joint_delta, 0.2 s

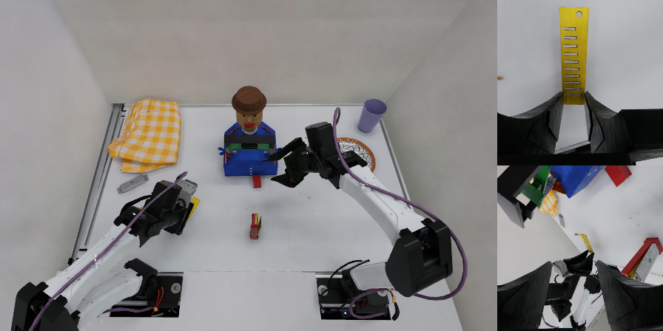R joints 24 80 65 -31 -22 81, 306 -67 205, 42 61 -67, -57 -39 -72, 61. L joints -28 52 32 -38 -4 -1, 188 222 73, 50 -16 -85, -41 -91 -7, 30. Camera -139 -17 935, 53 2 -85, 1 -100 -2

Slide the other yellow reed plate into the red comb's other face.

R500500500500500500501 L362659668471333540470
